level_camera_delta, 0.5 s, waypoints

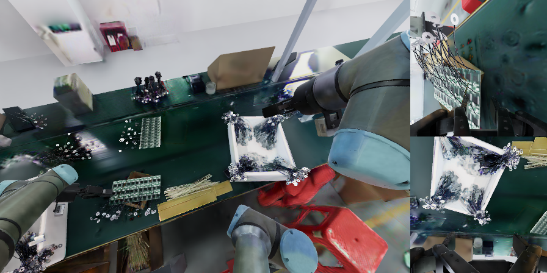R 222 348 311, -13 86 49, -94 4 -33, 88. L -449 730 139, 77 63 10, -62 78 -8, 36. Camera 779, 0 85 52, 100 0 0

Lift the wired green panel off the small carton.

L521508504500500500500
